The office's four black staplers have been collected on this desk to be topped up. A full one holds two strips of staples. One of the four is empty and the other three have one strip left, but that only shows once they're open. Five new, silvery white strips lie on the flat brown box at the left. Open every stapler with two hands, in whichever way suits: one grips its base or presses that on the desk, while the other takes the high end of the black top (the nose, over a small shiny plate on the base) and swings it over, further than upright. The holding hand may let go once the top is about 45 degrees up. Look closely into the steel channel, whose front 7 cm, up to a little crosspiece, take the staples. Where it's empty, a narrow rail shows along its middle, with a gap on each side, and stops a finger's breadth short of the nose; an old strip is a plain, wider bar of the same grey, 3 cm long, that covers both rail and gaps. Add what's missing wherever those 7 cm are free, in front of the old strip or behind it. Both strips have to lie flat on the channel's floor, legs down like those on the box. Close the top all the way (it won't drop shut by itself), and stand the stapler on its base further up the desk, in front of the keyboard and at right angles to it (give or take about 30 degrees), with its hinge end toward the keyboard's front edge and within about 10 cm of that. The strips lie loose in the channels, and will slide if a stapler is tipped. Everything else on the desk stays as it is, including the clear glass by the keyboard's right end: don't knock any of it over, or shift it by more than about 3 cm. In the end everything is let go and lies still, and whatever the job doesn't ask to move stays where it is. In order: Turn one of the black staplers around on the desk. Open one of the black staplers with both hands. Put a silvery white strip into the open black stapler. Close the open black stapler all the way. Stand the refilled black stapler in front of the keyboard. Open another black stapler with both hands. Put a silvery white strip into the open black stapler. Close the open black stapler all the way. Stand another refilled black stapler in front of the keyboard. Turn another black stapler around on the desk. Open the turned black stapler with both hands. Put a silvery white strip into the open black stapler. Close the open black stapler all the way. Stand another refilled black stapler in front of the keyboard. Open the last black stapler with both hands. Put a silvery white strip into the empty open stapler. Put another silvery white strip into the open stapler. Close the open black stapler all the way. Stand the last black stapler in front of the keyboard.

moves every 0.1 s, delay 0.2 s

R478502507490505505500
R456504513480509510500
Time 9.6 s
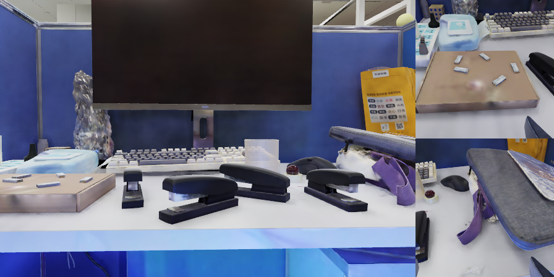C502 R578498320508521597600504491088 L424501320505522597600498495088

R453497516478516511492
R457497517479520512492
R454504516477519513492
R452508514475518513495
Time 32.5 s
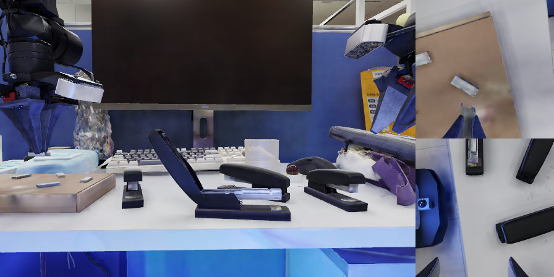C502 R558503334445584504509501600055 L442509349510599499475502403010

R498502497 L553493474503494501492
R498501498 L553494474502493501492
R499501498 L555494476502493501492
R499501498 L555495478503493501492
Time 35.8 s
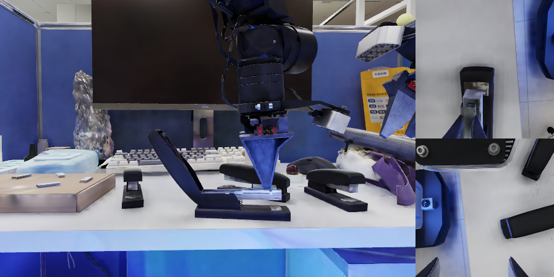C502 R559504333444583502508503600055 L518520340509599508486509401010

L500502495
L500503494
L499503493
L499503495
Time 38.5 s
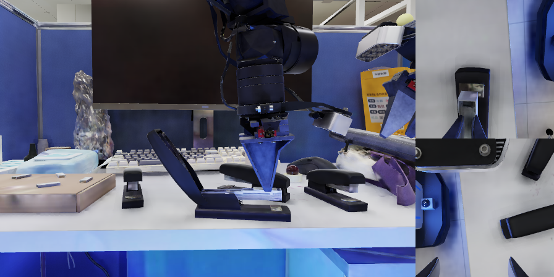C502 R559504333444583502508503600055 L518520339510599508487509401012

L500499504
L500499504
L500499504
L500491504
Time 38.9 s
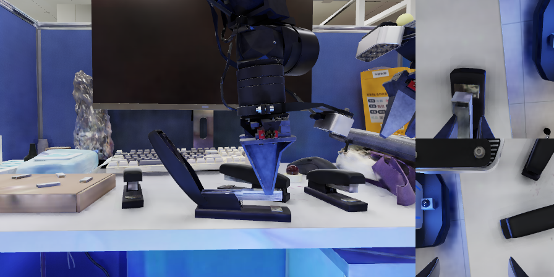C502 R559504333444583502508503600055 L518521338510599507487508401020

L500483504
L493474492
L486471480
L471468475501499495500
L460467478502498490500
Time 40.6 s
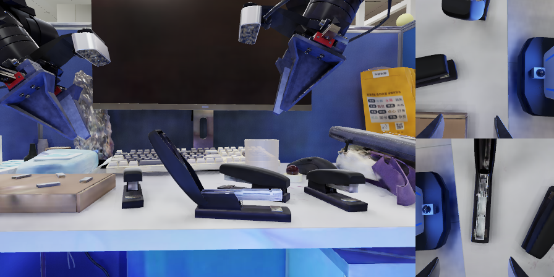C502 R517495336459591500506503600055 L452503343566575502505498400044

R487497503500504495500 L485495503502503497500
R499500503500503497500 L495497501502502499500
R503500503 L499497500
R502500504 L500497501
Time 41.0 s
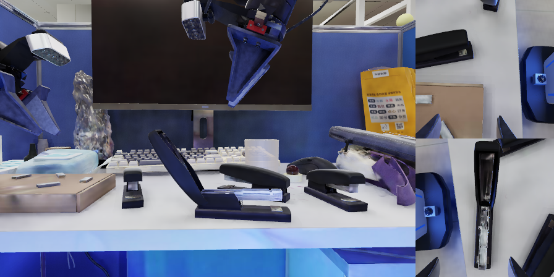C502 R508493336464593499508505600055 L444503345570571502504498400045

R502500503 L500497501
R502500503 L499497501
R501500502 L499497501
R500499502 L500498501
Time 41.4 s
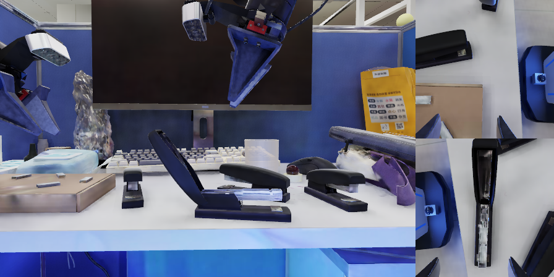C502 R509494337465593499509505599055 L444503345570571502504499400045

hold
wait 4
R483505503
R466510506501501499500
R457516506
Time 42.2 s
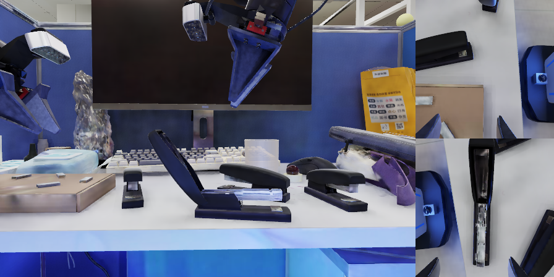C502 R507493338465594501510503599055 L444502346570571502504499400045

R458518506
R461521507500502499494
R463524507500503499494
R475521504500502499495
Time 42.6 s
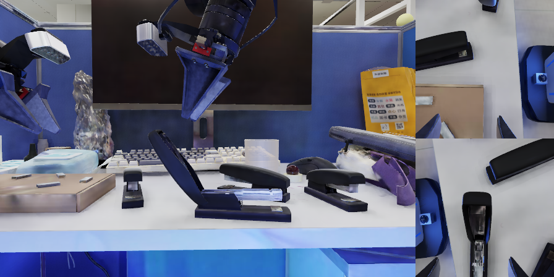C502 R491501341466594501510502599053 L444502346570571502504499400045

R487515502
R495506502500501500488
R499502502501501500489
R500502501500500500494
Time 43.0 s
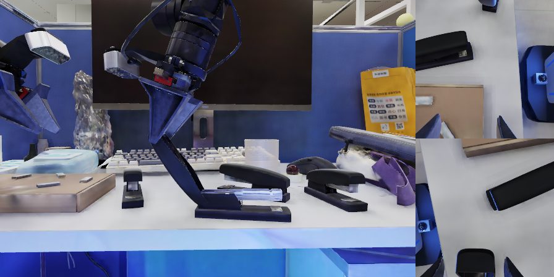C502 R484507341467594502512502599044 L444502346570571502504499400045

hold
hold
hold
R500500499500500500462
R500500499500500500462
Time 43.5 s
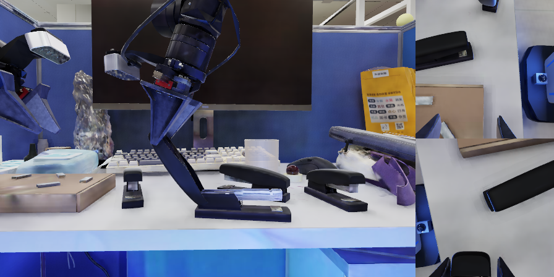C502 R484507342467594502512502599038 L444502346570571502504499400045

R500500500500500500474
R501500500500500500474
R500500500500500500474
R503498499501500505490
R507495499501500510490
R513491498502499519490
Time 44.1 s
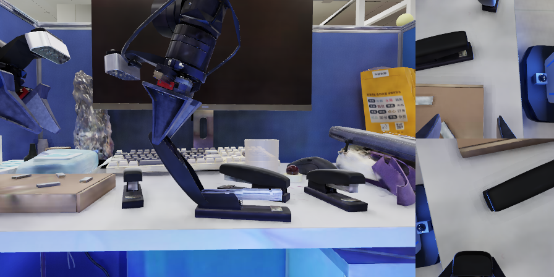C502 R484507342465594503512501599027 L444502346570571502504499400045

R516488497503499525490
R518488498504499528490
R517489499505499528490
R517491499505499528490
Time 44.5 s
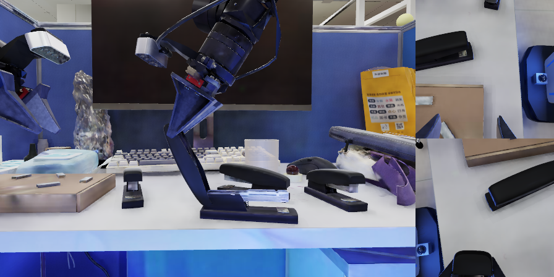C502 R490504340440580506512502599027 L444502346570571502504499400045

R518494499505499528490
R519496499505500529490
R519498499505500528490
R519501500505500527490
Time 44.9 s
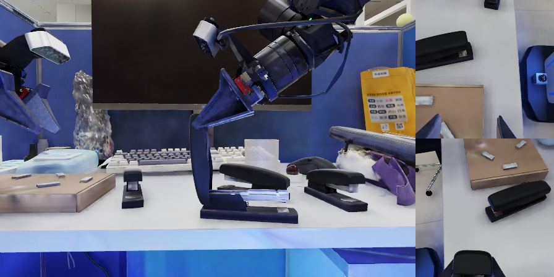C502 R498502339414551509511501599027 L444502346570571502504499400045

R519504500505500527490
R522509499502501508505
R525514499498502488500
R528525498495503476500
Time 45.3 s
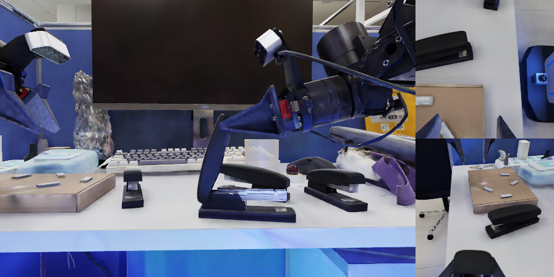C502 R504502338403522509509498600027 L444502346570571502504499400045

R530535496494503472500
R529545496494503470500
R528552496493504467500
R525556497494505469500
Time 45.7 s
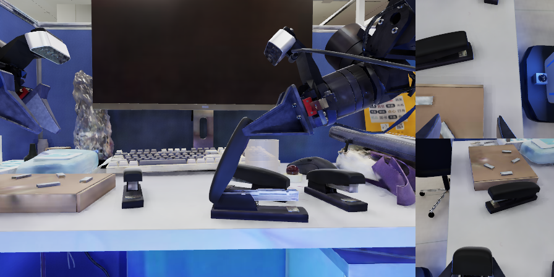C502 R513505338410543508508498600027 L444502346570571502504499400045

R522557496494505472500
R514542495496503483500
R506525496498500493500
R502514497
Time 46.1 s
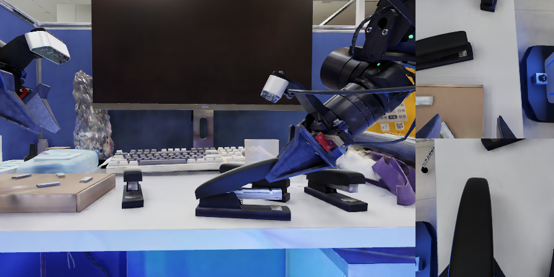C502 R520521337427568509512501599027 L444502346570571502504499400045

R501508497
R501505497
R500504497
R500504498
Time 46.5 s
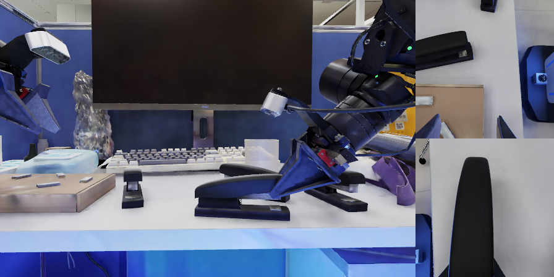C502 R521524337428569508512501599027 L444502346570571502504499400045

R500504498
R500503498
R500502498
R500502498
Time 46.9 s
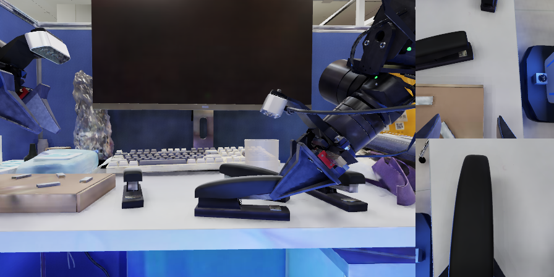C502 R521524337429569508512501599027 L444502346570571502504499400045

R500502498
R501502498
R501502498
R500502498
R501501499
R501501499
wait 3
R500501499500500500517
R500501499499500500517
R499497503501500501511
R498492507504500503500
R498493506504500502500
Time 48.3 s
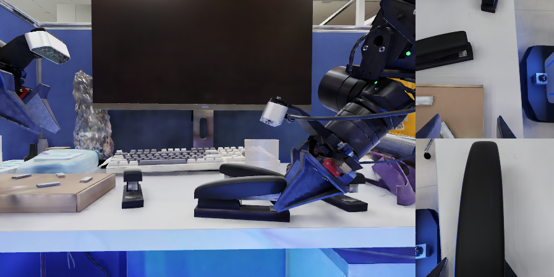C502 R521527334430571505511504599043 L444502346570571502504499400045

R498494504502500502500
R499496502
R492501502500500496500
R486505502499500491500
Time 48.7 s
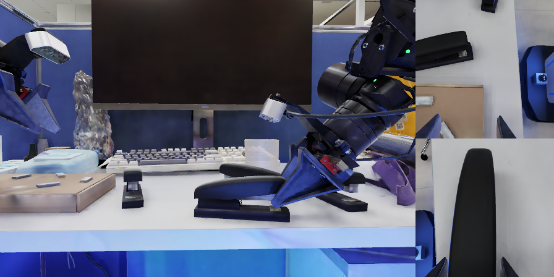C502 R521525336429570507511502599043 L444502346570571502504499400045

R485510502498500487500
R488514501496502485500
R493512501497502488500
R497509500497502492500
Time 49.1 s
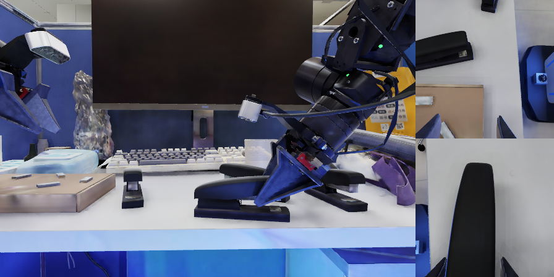C502 R515527337438578506510501599043 L444502346570571502504499400045

R501506500498502495495
R503504501499501497495
R503503501
R502503500
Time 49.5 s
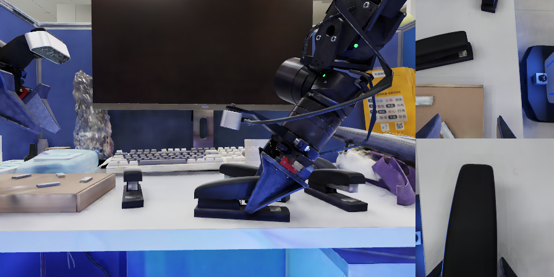C502 R514528337443582505511502599039 L444502346570571502504499400045

R502503499
R502503500
R502503500499501499461
R501502500500501499461
R500501500500500499470
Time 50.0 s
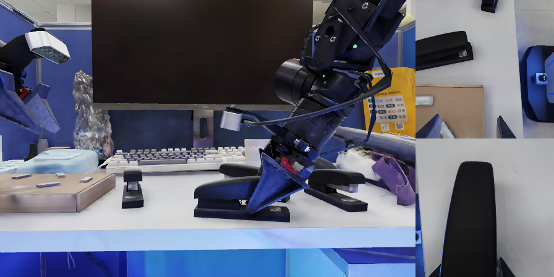C502 R514529337443582504511503599031 L444502346570571502504499400045

R501501501500500499470
R501501501500501499470
R501493500
R501486501
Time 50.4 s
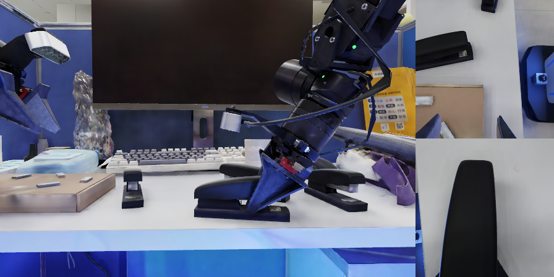C502 R514529337444582504511503599031 L444502346570571502504499400045

R499470505501502500490
R493457510501502502490
R488454522501513503490
R485459530500524503490
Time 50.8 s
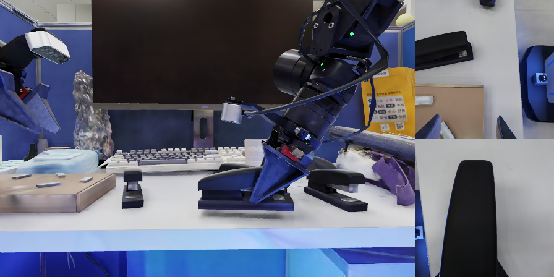C502 R515521339446584506514502599031 L444502346570571502504499400045

R483467538499531503490
R482472544500532503490
R481481547500532502490
R481486548500533502490
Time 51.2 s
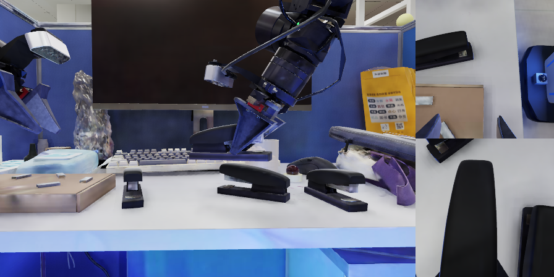C502 R509509353452584524546501589031 L444502346570571502504499400045

R481490549500533503490
R482494549501533503490
R483501548501533502490
R484505547501533502490
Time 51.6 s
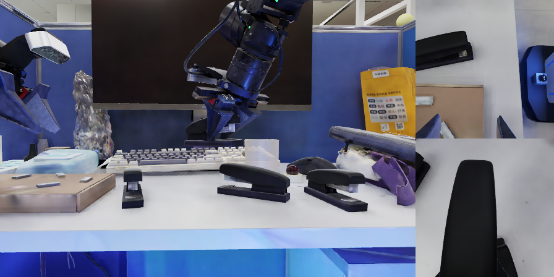C502 R501508371466584542578500562031 L444502346570571502504499400045

R486515543501532502490
R489523539501532501490
R493527525501520501490
R497527512501509501490
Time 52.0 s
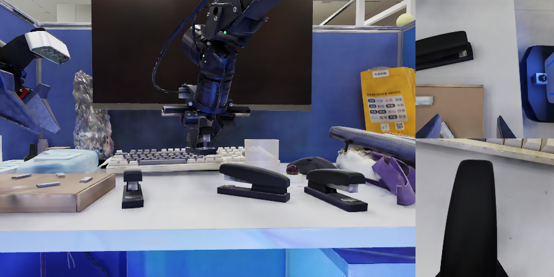C502 R493516389486584552596500527031 L444502346570571502504499400045

R498515508503503502490
R498508509504501502490
R498503508504501501490
R497501507504501502490
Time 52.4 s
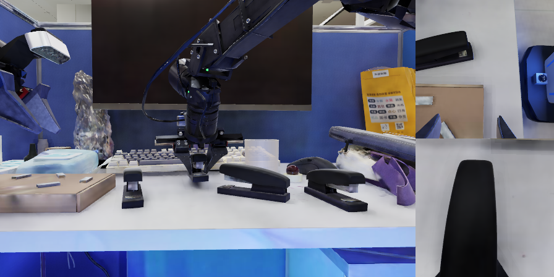C502 R493527390490586551598499520031 L444502346570571502504500400045

R499501505504501501490
R499501504
R500499503
R501499502
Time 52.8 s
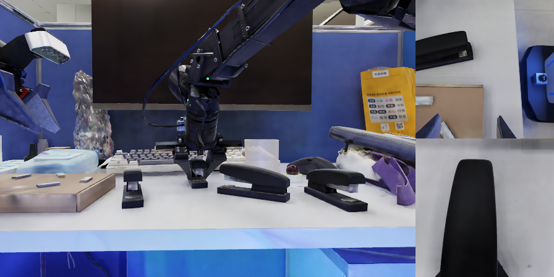C502 R492529391489584554598500520031 L444502346570571502504500400045

R500499502
hold
hold
R501499501
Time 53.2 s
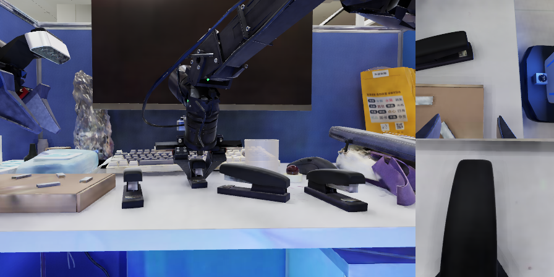C502 R492529392489583554598500519031 L444502346570571502504500400045

hold
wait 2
R500499501500500500514
R500499501500500500511
R500499500500500500508
